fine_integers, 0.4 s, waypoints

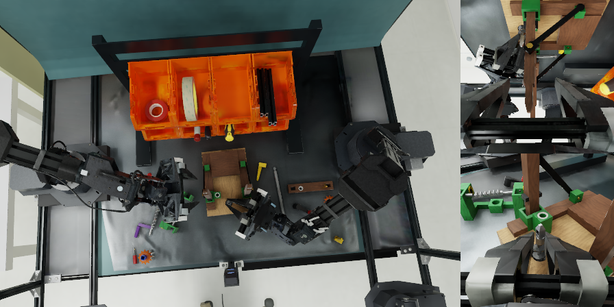R -134 -13 75, 51 82 -26, 84 -54 -2, 9. L -104 82 224, 1 -51 -86, 100 3 0, 54. Camera -198 -10 1043, 22 -1 -98, -8 -100 0
-13401,-1310,7471,-18499,-9977,-14073,950,-10437,8211,22365,18908,19407,-5229,5423

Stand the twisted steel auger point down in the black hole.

-13457,-1317,7473,-18499,-9978,-14073,2450,-10435,8200,22359,18901,19417,-5225,5530
